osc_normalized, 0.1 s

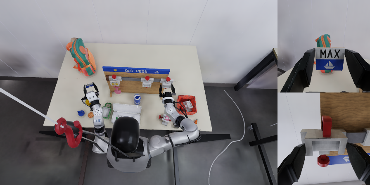R 390 -210 217, 100 5 0, -5 100 2, 63. L 346 271 258, 88 41 23, 42 -91 0, 47. Camera -107 -45 1069, 46 1 -89, 4 -100 1

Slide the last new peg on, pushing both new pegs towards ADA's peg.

[0.000, 0.009, 0.001, 0.001, 0.000, -0.007, -0.55, 0.000, 0.000, 0.000, 0.000, 0.000, 0.000, 0.95]
